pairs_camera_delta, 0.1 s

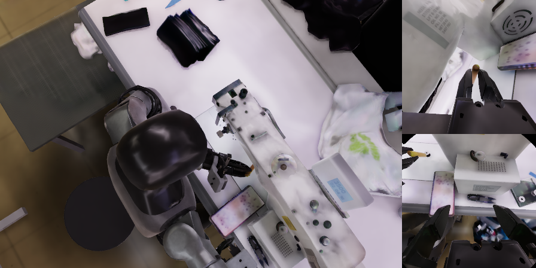R 108 318 914, 54 -25 81, 60 79 -15, 81. L 131 108 982, 95 27 13, -29 74 60, 11. Camera 1051, 0 -19 -98

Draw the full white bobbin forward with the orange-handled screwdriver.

R: position x=+0 y=+0 z=+0 rotation rx=+0.0 ry=+0.0 rz=+0.0 grip=+1 | L: position x=-10 y=+2 z=-5 rotation rx=-0.4 ry=-1.4 rz=+2.0 grip=-11
